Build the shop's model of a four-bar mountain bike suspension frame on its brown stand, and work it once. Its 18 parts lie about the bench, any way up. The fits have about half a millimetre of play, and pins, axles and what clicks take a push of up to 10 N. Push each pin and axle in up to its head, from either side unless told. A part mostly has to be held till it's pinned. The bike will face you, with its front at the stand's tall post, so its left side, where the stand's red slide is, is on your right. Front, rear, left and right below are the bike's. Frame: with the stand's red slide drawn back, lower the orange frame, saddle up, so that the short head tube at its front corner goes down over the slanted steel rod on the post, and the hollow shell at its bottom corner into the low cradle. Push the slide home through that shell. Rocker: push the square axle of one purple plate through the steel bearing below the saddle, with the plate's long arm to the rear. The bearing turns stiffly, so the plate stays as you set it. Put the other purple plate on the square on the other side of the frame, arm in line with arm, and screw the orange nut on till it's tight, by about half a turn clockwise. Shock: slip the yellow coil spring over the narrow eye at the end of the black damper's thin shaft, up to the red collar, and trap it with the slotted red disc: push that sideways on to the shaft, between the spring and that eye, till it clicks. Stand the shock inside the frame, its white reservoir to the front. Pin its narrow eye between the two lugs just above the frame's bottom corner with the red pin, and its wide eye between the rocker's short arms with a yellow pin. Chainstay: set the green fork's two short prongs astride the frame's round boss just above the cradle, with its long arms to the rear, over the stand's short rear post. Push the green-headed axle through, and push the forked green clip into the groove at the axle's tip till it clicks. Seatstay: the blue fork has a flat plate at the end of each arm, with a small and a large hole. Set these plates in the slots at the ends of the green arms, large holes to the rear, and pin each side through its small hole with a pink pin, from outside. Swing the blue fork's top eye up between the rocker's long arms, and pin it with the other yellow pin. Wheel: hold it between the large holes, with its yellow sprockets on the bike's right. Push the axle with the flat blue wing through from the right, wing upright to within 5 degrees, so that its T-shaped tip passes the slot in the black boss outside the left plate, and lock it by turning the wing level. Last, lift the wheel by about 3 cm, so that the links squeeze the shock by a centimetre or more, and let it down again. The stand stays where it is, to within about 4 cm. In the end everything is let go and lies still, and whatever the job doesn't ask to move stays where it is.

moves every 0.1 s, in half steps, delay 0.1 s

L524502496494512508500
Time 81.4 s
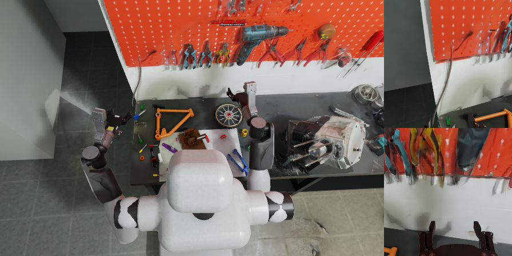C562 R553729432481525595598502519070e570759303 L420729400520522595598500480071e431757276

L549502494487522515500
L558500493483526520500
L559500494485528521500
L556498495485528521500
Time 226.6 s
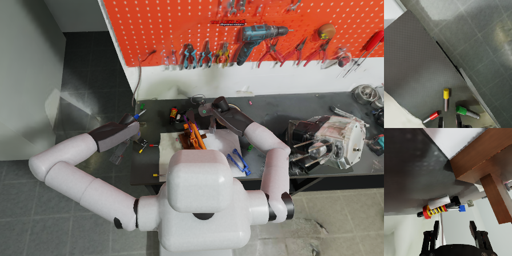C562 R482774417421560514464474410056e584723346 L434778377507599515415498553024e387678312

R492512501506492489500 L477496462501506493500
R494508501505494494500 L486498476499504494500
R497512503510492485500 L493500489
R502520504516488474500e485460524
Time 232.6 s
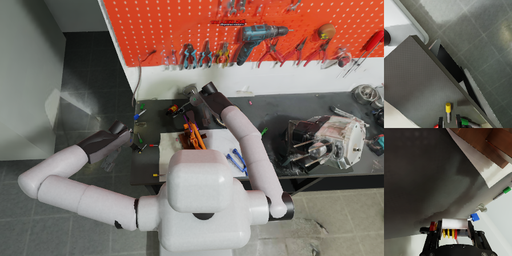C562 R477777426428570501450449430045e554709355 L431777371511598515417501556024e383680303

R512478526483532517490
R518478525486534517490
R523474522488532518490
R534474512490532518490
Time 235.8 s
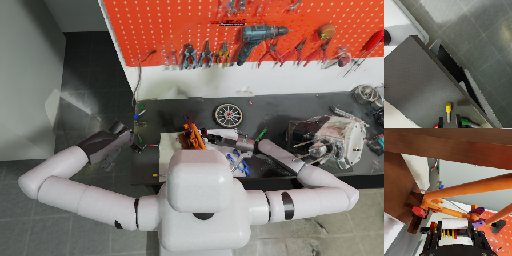C562 R515749373408521532476403495045e629710298 L431777371511598515417501556024e383681303

R503480474491488514490
R500478482490486515490
R501480493490488512490
R498480493493490512490
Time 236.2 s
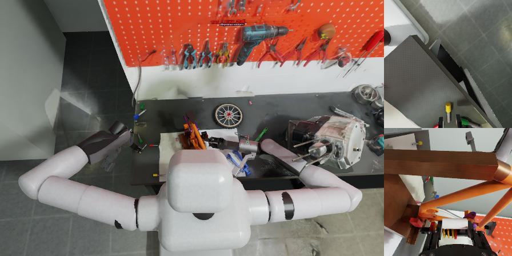C562 R516747367404515522485401501045e630709297 L431777371511598515417501556024e383681303

R497482503493490512490
R495484509491488511490
R494482516493486512490
R496482515493488512490e481538520
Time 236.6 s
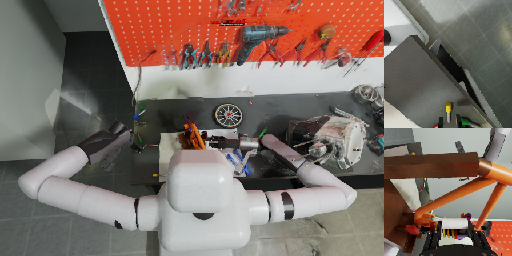C562 R516744367401508511493401508045e628714300 L431777371511598515417501556024e383681303

R495486512496496507490
R498488506
R497492500
R499492502
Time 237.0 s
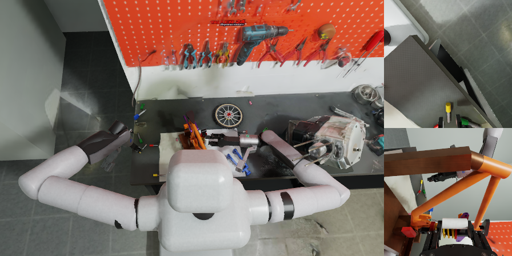C562 R515744368401506509495401510045e626717302 L431777371511598515417501556024e383681303

R499492502
R497492500
R497492500
R499492502
R499492502
R497492500
R497492500
R499492502
R499492502
R497492500
R497492500
R499492502
R499492502
R497492500
R497492500
R499492502
R499492502
R497492500
R497492500
R499492502
R499492502
R497490500
R496490502
R496490502
R496490502
R490490500
R486490499
R487490497
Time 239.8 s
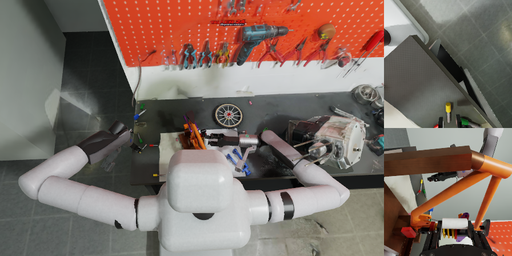C562 R515744368401506509495401509045e626717302 L431777371511598515417501556024e383681303

R487490497
R485490496
R488490495
R488492495
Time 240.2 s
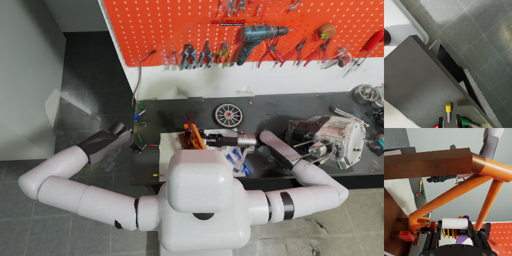C562 R512743368401506509495401509045e625718302 L431777371511598515417501556024e383681303

R484492494
R485492496
R488492495
R485492496
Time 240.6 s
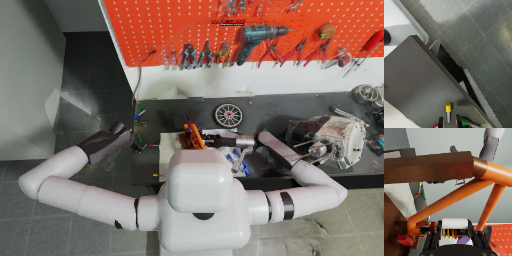C562 R510743367401506510495401509045e625719302 L431777371511598515417501556024e383681303

R487490497
R487490494
R485492496
R488492495
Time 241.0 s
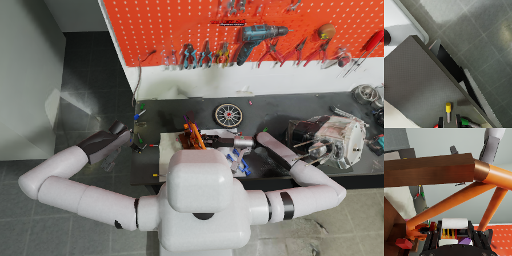C562 R509743366401506510495401509045e625720303 L431777371511598515417501556024e383681303

R487492500
R486494504
R489492504
R495492503
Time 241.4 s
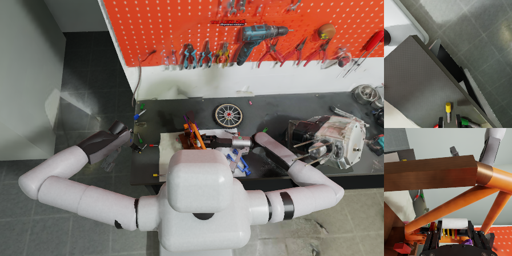C562 R506743366401506509495401509045e624721303 L431777371511598515417501556024e383681303

R497492503
R499494502
R497494500
R497492500
R497492500
R497494500
R497492500
R497494500
R497494500
R497492500
R497492500
R497494500
R497492500
R497492500
R497492500
R497492500
R497492500
R498494499
R500496500
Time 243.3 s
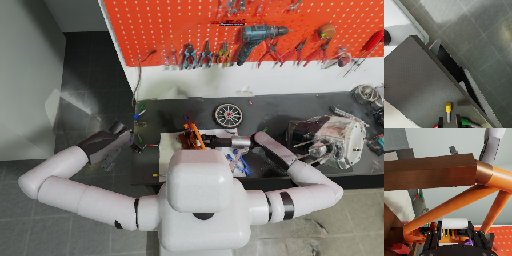C562 R506743366401505509495401509045e623722304 L431777371511598515417501556024e383681303

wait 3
R500498503
hold
R499500502
R498502506
R497504510
R495506512
R495506512
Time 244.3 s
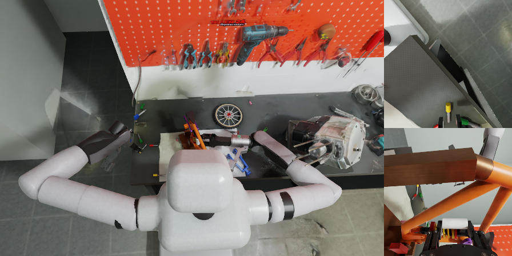C562 R505743368401505509496400509045e622723305 L431777371511598515417501556024e383681303

R495506512
R497508510
R498506506
hold
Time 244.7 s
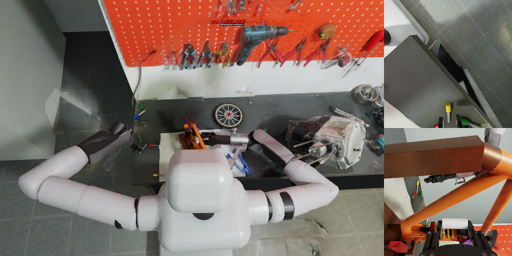C562 R505744370401505509496400509045e621724306 L431777371511598515417501556024e383681303

hold
hold
L503518503
L503532505
L503534503
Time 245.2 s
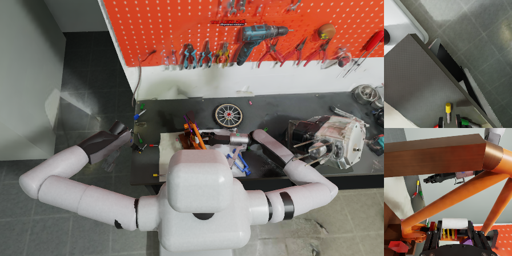C562 R505744370401505509496400509045e621724306 L432780372511598515417501556024e383681304

L502528501
L502520501
L502516501
L502514501
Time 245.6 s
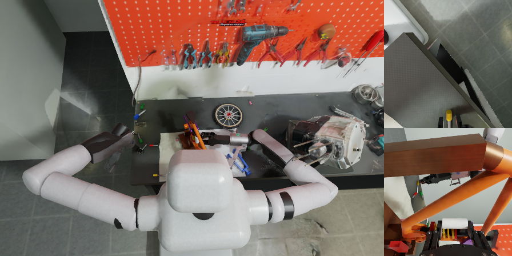C562 R505744370401505509496400509045e621724306 L432784373511598515417501556024e384682307

L502516501
L502516501
L502514501
L500510500500500500487e500510500
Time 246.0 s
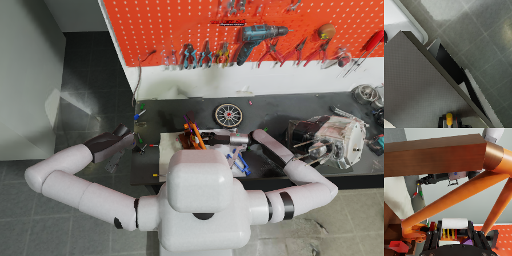C562 R505744370401505509496400509045e621724306 L432787373511598515417501556024e385683308

L500508500500500500487e498510499
L500504500500498500481
L499502502500500500487
L499500502500500500490
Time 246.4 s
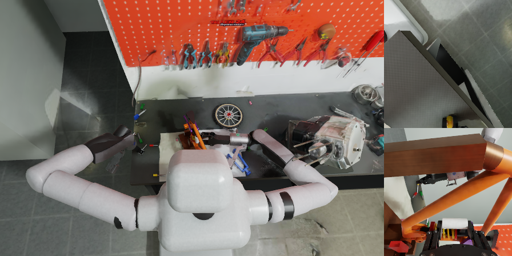C562 R505744370401505509496400509045e621724306 L432788373511598515417501556011e385684308

L499500502500500500490
L499500502500500500490
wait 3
L502472501
L502442501
L539424503503512497490
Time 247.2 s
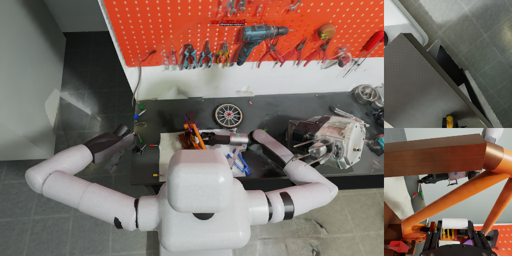C562 R505744370401505509496400509045e621724306 L432783372510599514417501555010e385682308

L573424503502522494490
L587426502501528496490
L587426502501530496490
L590426501501530496490
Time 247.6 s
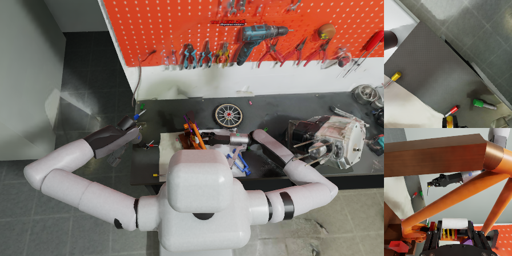C562 R505744370401505509496400509045e621724306 L447768372516598511428504569010e387677311

L588426500503530497490e535438542
L589426499503530497490e541430542
L582426501501530498490
L585426500501528496490
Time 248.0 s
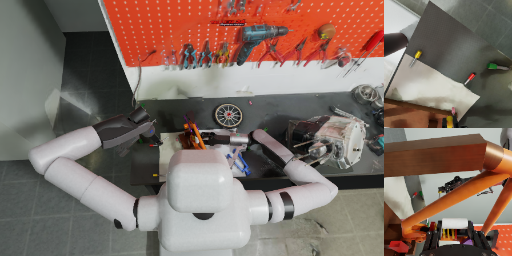C562 R505744370401505509496400509045e621724306 L463756371521598508442506581010e393667318

L584426505503528497490
L584428502503528497490e562426528
L585428500503528497490e570420522
L543456504503516500490
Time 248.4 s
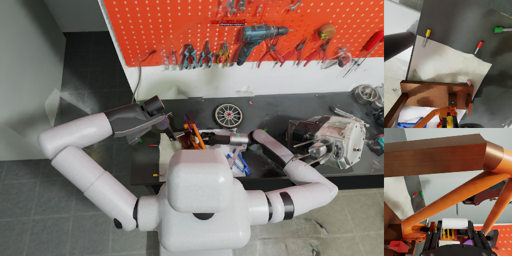C562 R505744370401505509496400509045e621724306 L483739371526597502462508592010e404656325

L512486505
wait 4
R498502499
hold
hold
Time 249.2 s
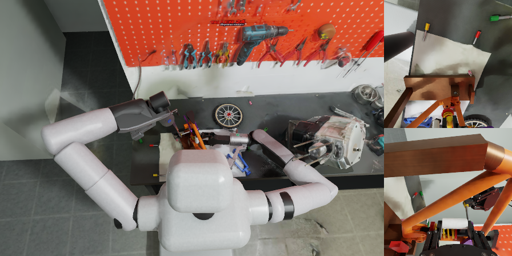C562 R505744370401505509496400509045e621724306 L485737371526597502464507593011e407652326

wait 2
L500500503
L502498504503500500490
L505498504e515474494
L507500501e521468494
L502500504
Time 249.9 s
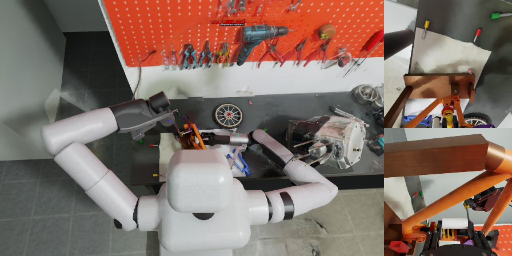C562 R505744370401505509496400509045e621724306 L486737372527596503464507593011e409650325

L503500503
L503500503
Le513486497
L505500504e514484499
